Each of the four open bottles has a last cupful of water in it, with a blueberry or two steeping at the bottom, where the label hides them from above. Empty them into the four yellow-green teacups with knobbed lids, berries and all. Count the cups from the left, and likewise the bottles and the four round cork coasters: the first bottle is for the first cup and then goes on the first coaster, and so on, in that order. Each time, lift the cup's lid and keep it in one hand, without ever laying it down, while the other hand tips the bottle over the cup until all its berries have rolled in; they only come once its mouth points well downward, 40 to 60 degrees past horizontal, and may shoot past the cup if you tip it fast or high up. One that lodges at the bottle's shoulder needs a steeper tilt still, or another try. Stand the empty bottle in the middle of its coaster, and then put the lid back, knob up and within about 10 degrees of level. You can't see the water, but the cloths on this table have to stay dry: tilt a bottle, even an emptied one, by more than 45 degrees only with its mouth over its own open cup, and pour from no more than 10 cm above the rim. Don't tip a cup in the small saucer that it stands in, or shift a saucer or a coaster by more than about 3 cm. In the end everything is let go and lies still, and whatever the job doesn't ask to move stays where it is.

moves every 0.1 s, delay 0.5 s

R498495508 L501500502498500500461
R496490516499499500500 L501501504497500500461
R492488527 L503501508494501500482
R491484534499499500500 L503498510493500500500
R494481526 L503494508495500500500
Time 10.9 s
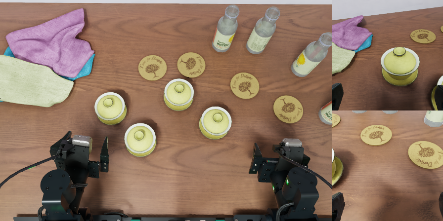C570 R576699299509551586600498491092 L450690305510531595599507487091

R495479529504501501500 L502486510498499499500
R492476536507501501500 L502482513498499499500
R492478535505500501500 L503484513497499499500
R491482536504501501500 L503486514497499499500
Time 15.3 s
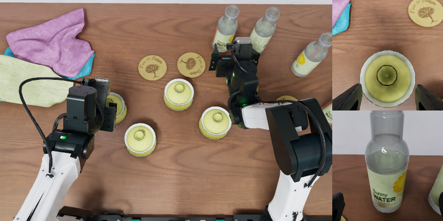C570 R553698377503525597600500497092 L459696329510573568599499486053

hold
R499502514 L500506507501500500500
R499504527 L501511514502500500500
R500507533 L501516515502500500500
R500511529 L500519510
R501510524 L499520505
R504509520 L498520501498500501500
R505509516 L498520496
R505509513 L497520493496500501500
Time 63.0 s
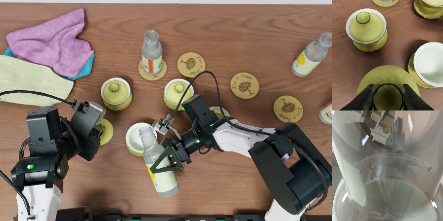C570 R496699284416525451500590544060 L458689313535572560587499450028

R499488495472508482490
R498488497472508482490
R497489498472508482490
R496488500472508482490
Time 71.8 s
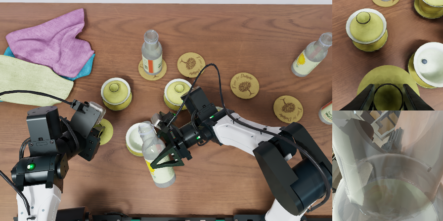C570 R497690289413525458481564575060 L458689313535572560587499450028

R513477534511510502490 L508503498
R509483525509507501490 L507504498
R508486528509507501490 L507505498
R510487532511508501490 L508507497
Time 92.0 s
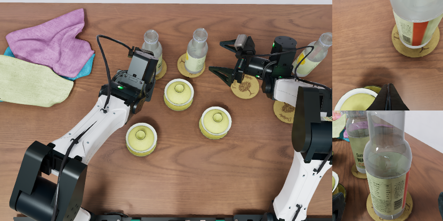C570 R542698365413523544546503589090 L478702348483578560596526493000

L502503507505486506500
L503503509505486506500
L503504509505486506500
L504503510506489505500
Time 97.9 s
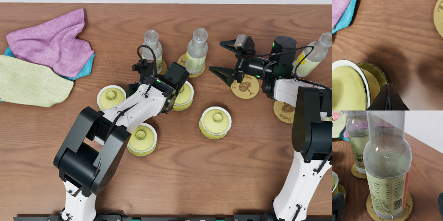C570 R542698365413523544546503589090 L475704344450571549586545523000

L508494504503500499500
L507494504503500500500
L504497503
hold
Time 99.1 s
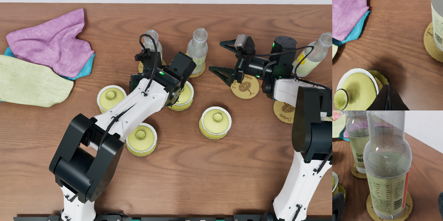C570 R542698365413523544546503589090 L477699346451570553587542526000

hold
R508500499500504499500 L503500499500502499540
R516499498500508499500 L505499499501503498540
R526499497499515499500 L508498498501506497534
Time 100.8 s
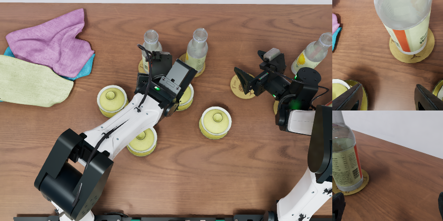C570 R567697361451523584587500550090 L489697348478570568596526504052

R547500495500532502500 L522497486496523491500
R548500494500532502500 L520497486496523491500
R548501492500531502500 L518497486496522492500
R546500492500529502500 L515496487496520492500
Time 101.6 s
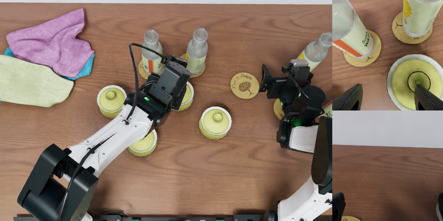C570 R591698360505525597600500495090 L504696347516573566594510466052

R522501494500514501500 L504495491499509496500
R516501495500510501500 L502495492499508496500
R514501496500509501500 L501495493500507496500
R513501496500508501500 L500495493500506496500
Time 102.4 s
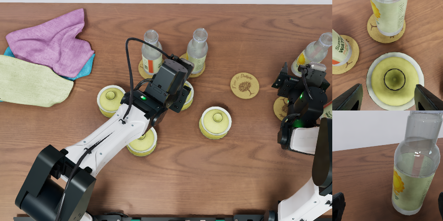C570 R604697358533524591594500466090 L509697345530574560588503452052

R508501499500505501500 L499495494500505497500
R506501500500503501500 L498495495500504497500
R505502500500503501500 L499494494500504497500
R505501500 L499495495500503498500
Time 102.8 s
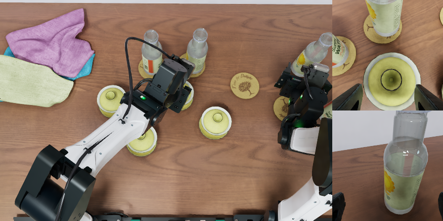C570 R607697358539524589592499460090 L510697345532574559587502450052

R504501500 L500498496500503498500
R504501501 L499501497
R503501501 L499501497
R502501501
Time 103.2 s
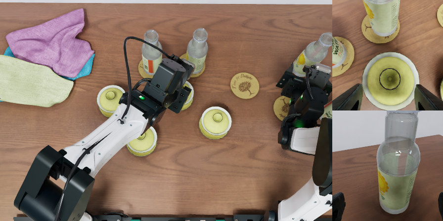C570 R608697357541524588591499458090 L510696345535573558585500448052

R501501502
R500501502
hold
R500502501
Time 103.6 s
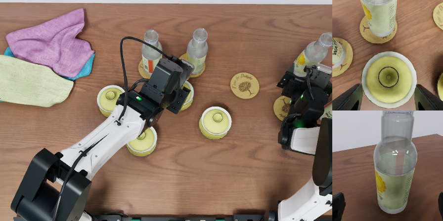C570 R609697357542524587590500456090 L510696344537573557585499447052

R500502501
R500503500
R499503500
R499502500
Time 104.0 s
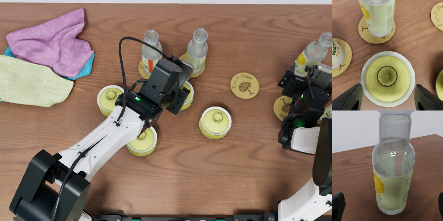C570 R610697357543524587590500456090 L510696344538573557584499446052

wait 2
R507503512 L503506506
R514506523 L507512511502499499500
R518507529 L508518513
R515506526 L506527510
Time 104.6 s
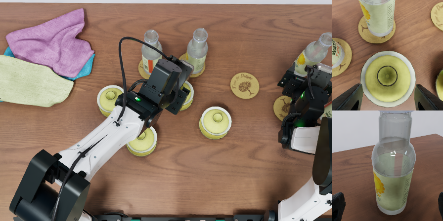C570 R610697357543524587590500456090 L510696344538573557584499446052

R510504523 L504529507497499503500
R507503519500497500500 L504523507
R504503515500497500500 L502520504497499502500
R503502513 L501521501496500503500
R501502511 L501519501497499503500
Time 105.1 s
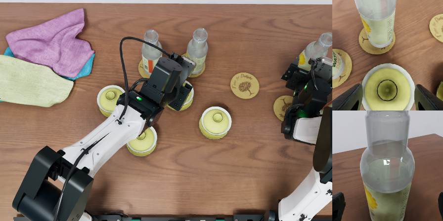C570 R616700366545524586589500454090 L513696348540569560584499446052

R501502510 L501518501497499503500
R501502509 L500517500497499503500
R502502509 L500518500496500503500
R502502508 L500518500496500503500
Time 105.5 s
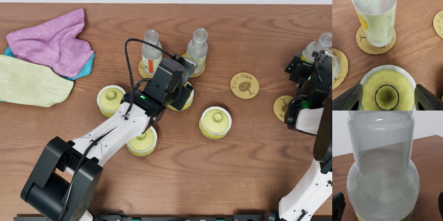C570 R619701371544524586589501454090 L514700349539570560584499446052

R500502506 L500518500497500503500
R499501504 L500515500497499502500
R498501502 L500514500497499502500
R498501502 L500514500497499502500
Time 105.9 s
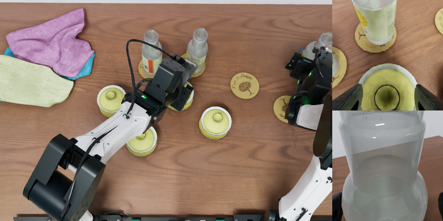C570 R620701374544524586589501454090 L514701349539570559584499446052

R498501502 L500513500497499502500
R498501502 L500513500497499502500
R498501501 L500510500
L500505501
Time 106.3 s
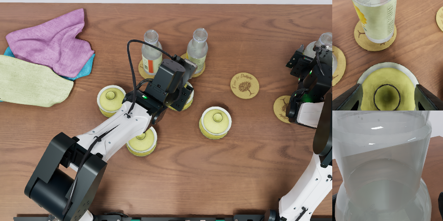C570 R620701375544524586589501454090 L514702349539571559584499446052

hold
hold
L501498501
L501498501
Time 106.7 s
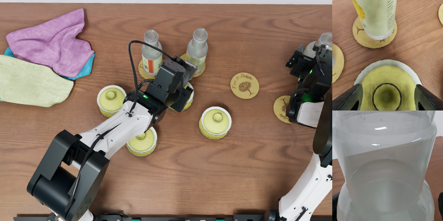C570 R620701375543524587590501456090 L513706349538573557584499446052

L502498501
L502498501
L501498501
L501497502
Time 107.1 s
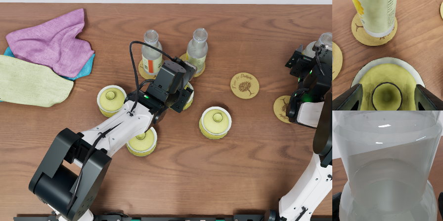C570 R620701375542524587590501456090 L513706349537574557584499446052

L501497502
L501497502
L501497502
hold
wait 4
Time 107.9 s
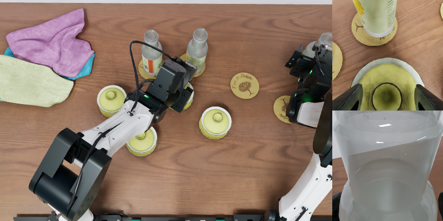C570 R620701375542524587590501456090 L513706349537573557584499446052

R500500500500500500460 L499500500500500500464
R500500500500500500460 L500500500501500500464
R500499500500500500480 L500500500501500500483
R500499500500500500489 L500500499500500500488
R500499500500500500489 L499500500500500500488
R500498500500500500489 L499499500500500500489
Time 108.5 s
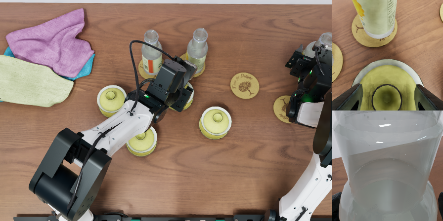C570 R620701375542524587590501456065 L514706349537573557584499446030

R501492500502500500490 L500495500501501500490
R501486501503500499490 L501491500502501499490
R487480497503497500490 L501484500504501498490
R473475493504494500490 L501477500505501497490
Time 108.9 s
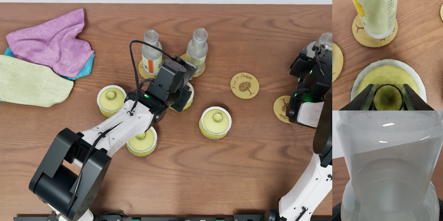C570 R620701375542524587590501456061 L513706349537573557584499446028

R474475493504495500490 L501477500505501497490
R465474492504492501490 L499475500505501497490
R458476490504490502490 L497476501505501497490
R452476486504488503490 L496475501505501497490
R449475486504487504490 L493476501504501498490
R449476486503487505490 L490478501504501498490
R449477485503486505490 L489479501503501498490
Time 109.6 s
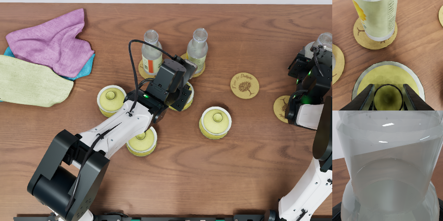C570 R615698374540524589591501459061 L514703349538572558584499446028

R462480488503489505490 L492481500503502498490
R462482488503489506490 L492483499502502499490
R458482486502488507490 L491484499502503499490
R450480484502485507490 L490482500502503498490
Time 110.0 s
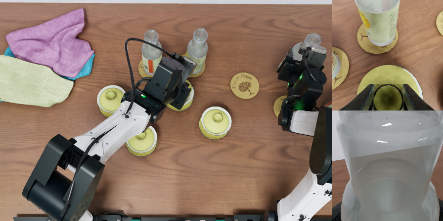C570 R601694370529525592595502470061 L512699350538570560585499447028

R461480487503488506490 L492481500503504498490
R462480486502487507490 L492482499502504498490
R459483484500486508490 L491483499502504498490
R451481482500484509490 L490482500502504498490
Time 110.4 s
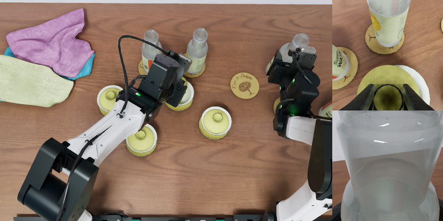C570 R590691366518527595598506480061 L509698351537570561586499449028

R460481485502487508490 L493482499502504498490
R461482484500488508490 L493482499502504499490
R459485482498487509490 L492481500503504498490
R452480480498485510490 L490479502503504498490
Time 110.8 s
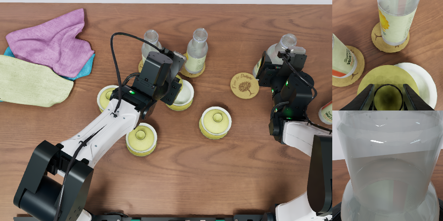C570 R579688363505529596599510492061 L505696351537570561586499449028

R462480484500488508490 L493479502503504498490
R462480484499488509490 L493480502503504498490
R460480483497488509490 L492479502503504498490
R453474481497486510490 L489479503503504498490
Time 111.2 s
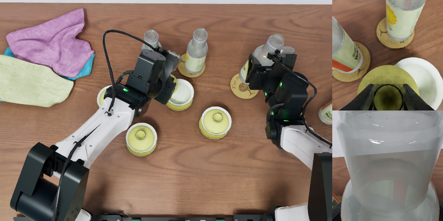C570 R568684359491532594599516504061 L502696351536572559586499449028

R463469488501489509490 L494478503504504498490
R463467488501490509490 L494478503504504497490
R460471485498489509490 L493479502503504498490
R454472481496488510490 L490479503503504498490
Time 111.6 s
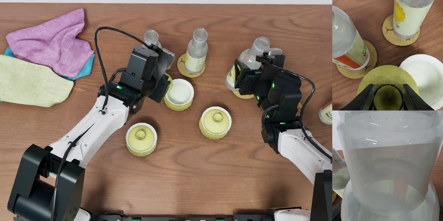C570 R555684353476540589596524515061 L497696352535573558586499449028

R464471486500491509490 L494479503504504498490
R465475484499491508490 L495479502504505498490
R463481480496490507490 L493480502504504498490
R457484476494489507490 L491479503504504498490
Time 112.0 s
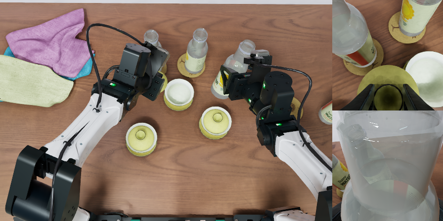C570 R544681348465545582592530523061 L493695353535574557586499449028

R466480483497491507490 L494480502504504497490
R469486483497491505490 L495480502504504497490
R469494481496491503490 L495480502504504498490
R464502477494489502490 L493480503503504498490
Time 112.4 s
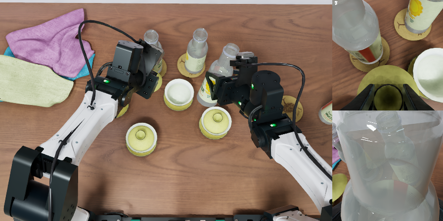C570 R534681342455551574589536529061 L489695354534575557586499449028

R472499483496491503490 L496480503504504498490
R475507488495491502490 L497481504504504498490
R477514489495491500490 L497484503504504498490
R476518488494490499490 L496484503503504498490
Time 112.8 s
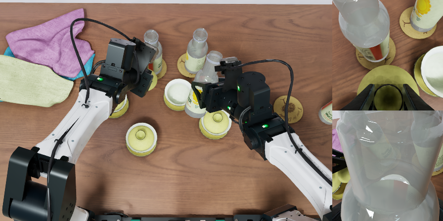C570 R525683335449557564586539534061 L486694354534575556586499449028

R478515488496490499490 L497486502503503498490
R481510492498491499490 L499486502503504498490
R484506494500492499490 L500487502503504498490
R486503496501493500490 L500487502503503497490
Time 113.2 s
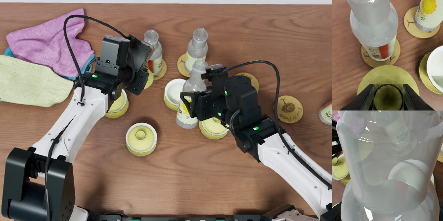C570 R519688331445561557583540537061 L484693355534575556586499449028

R487500496501494500490 L501488502502503498490
R487499497501494500490 L501489501502503498490
R487498497501494501490 L501489501502503498490
R488499497501494501490 L501490501502503498490
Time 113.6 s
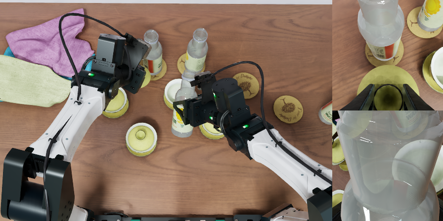C570 R515695328444567549582540540061 L482692356534575557586500449028

R488500496501494500490 L501490501502503498490
R488498497502495501490 L501490501502503498490
R489494498502496501490 L501492501502503498490
R491493499502496502490 L501494500502502499490
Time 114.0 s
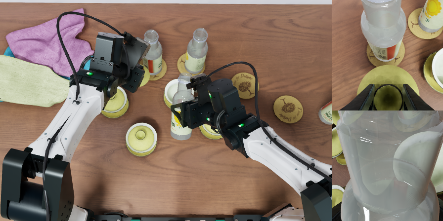C570 R514699328443569546582539542061 L482692356534575557586499449028

R491492500503497502490 L501495500
R491492499502497502490 L501495500
R491492499502497502490 L500496500
R493492500502497502490 L500496500
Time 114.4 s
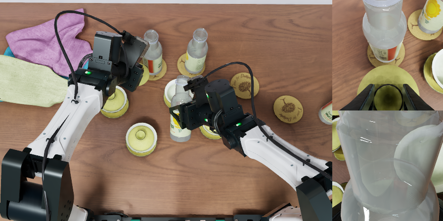C570 R513700327444570544581539543061 L482691357536574557585499448028

R495494500502498502490 L500496500
R497496500
R498498500
hold
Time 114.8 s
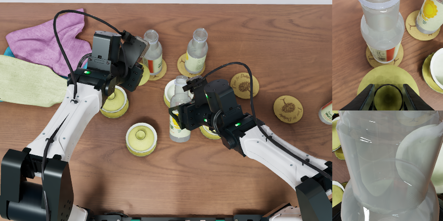C570 R512700327443569543581539544061 L482691357537574556584499446028

hold
hold
hold
R502502493493501499490
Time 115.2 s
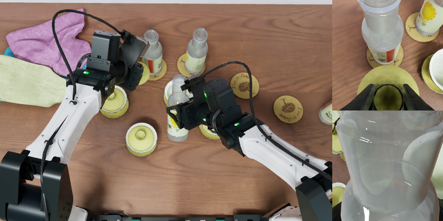C570 R511699327441568543579539546061 L482690357537573557584499446028

R504504486487501498490
R502505480480502499490
R499502480479504502490
R497498484477505505490
R497499486475506507490
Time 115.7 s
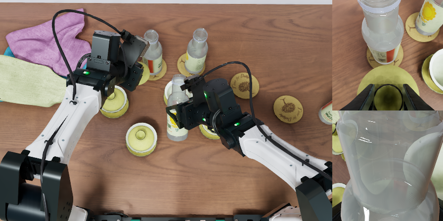C570 R511699326441569542579540546061 L482690357537573557584499446028

R496497491474506509490
R497499492473506510490
R498498496472506512490
R497497497473506513490
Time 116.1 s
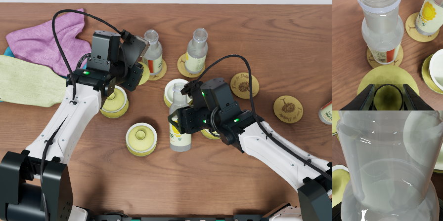C570 R512701319443579524581548534061 L482690357537573557584499446028

R494494497473507515490
R492492496473508515490
R490490496473510515490
R490489498473512514490
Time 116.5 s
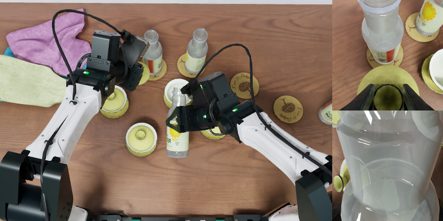C570 R511701317437578506577561517061 L482690357537573557584499446028

R490488500474514514490
R490488504474516514490
R493490503474515513490
R497496499472514512490
